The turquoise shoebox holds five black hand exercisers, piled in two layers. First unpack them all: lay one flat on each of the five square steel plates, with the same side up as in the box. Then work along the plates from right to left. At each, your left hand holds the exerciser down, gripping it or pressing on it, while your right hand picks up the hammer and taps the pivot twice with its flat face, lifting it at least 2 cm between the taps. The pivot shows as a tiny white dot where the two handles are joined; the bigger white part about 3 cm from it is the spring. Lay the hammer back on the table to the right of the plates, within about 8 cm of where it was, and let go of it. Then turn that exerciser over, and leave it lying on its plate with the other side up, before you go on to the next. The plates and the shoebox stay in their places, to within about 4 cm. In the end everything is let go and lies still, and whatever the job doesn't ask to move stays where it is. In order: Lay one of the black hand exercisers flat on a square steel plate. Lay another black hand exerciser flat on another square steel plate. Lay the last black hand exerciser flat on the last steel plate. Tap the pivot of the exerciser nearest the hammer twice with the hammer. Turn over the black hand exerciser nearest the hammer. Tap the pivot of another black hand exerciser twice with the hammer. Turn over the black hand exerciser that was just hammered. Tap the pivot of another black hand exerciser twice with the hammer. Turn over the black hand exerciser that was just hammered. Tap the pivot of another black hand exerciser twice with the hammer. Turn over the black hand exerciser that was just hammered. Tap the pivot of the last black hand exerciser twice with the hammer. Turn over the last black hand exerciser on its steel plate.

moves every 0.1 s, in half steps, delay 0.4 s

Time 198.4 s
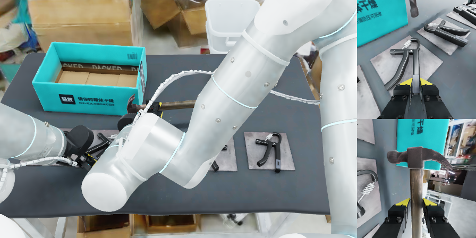C551 R486684411518538591492409540027e558562358 L437710376529590533574500433016e351592262

R494502492
hold
hold
hold
hold
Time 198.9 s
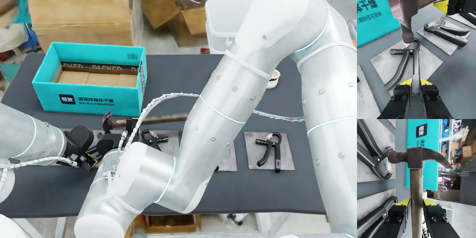C551 R472686399505536593499407536027e553572362 L437710376529590533574500433016e351592262

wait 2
R500510500499500506490
R500524498497500512490
R504530499497500514490
R506530501499500512490
R507528504502500490490
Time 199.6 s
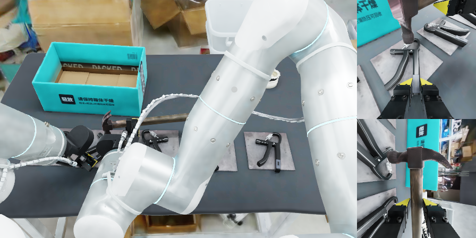C551 R471687399505536593500407536027e553572363 L437710376529590533574500433016e351592262

R508530502504502472490
R501528496501502480490
R492522492497500493490
R495510497
R499474496496500516490
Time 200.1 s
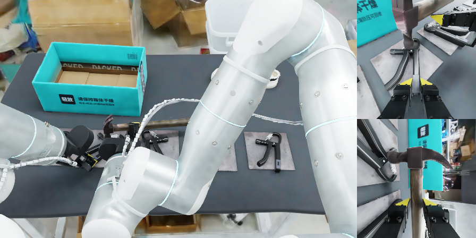C551 R472691399502536593503407536027e552575363 L437710376529590533574500433016e351592262

R499434494493500531490
R500430502499498520490
R506460510e513460487
R512502501e508502500
R507506497
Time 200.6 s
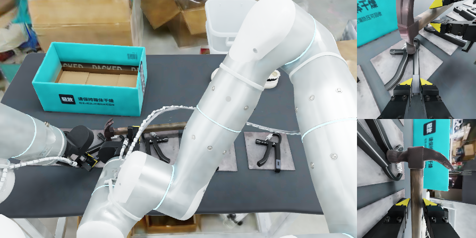C551 R472695398506537593500407537027e552581365 L437710376529590533574500433016e351592262

R502504498
R502502498
hold
R502512500
R500522502
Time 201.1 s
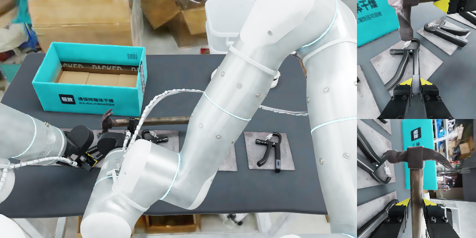C551 R471686399501537593509407537027e554568361 L437710376529590533574500433016e351592262

R501532504
R503536505
R503524505
R503522503502500484490
R503524503505500468490e497590520
